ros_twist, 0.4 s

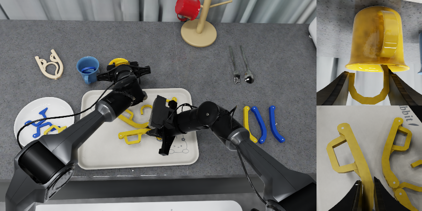R 274 -46 67, 14 66 -74, 97 -24 -3, 12. L 495 45 88, 80 13 -58, -17 99 0, 46. Camera 12 -16 745, 45 -7 -89, -5 -100 6

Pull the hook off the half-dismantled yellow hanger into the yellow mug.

right_twist: {linear: {x: 0.000, y: 0.000, z: 0.000}, angular: {x: 0.00, y: 0.00, z: 0.00}}
right_gripper: {position: 0.000}
left_twist: {linear: {x: 0.002, y: 0.000, z: -0.001}, angular: {x: 0.00, y: 0.00, z: 0.00}}
left_gripper: {position: 0.001}
